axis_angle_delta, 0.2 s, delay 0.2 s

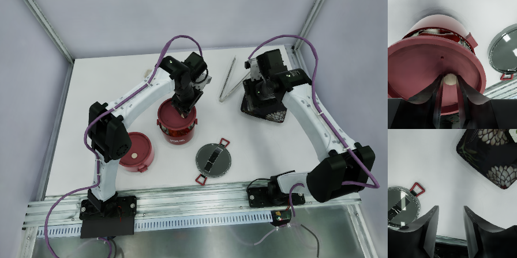R 286 -241 202, 48 11 -87, 22 -97 0, 37. L 302 7 155, 17 -15 -97, -65 -76 1, 20. Camera -151 -8 888, 46 -2 -89, -7 -100 -2

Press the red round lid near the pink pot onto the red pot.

right position: 0.0 0.0 0.0; rotation: 0.21 -0.12 0.97 0.1; gripper: 3.6
left position: -0.2 0.3 -0.8; rotation: 0.66 0.74 -0.15 2.6; gripper: 0.0
